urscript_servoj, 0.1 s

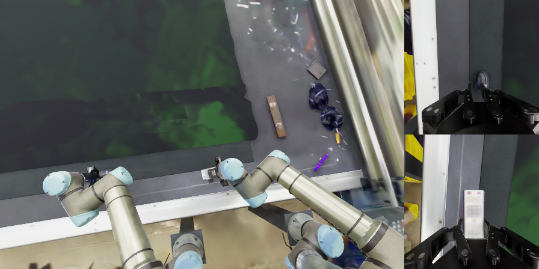R joints 124 -75 109 -124 -90 120, 360 103 93, -1 0 -100, 100 9 -1, 56. L joints 119 -75 110 -125 -90 119, 398 680 86, 0 0 -100, 100 1 0, 26. Camera 372 266 1057, 19 -11 -98, -14 -99 8
servoj([2.1681, -1.3114, 1.9111, -2.1650, -1.5709, 2.0981]) # right
rq_move(93) # right
servoj([2.0745, -1.3044, 1.9191, -2.1893, -1.5696, 2.0807]) # left
rq_move(178) # left

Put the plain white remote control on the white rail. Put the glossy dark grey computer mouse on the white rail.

servoj([2.2190, -1.3921, 2.0120, -2.1867, -1.5703, 2.1634]) # right
rq_move(211) # right
servoj([2.0607, -1.2519, 1.8967, -2.2132, -1.5777, 2.0591]) # left
rq_move(56) # left
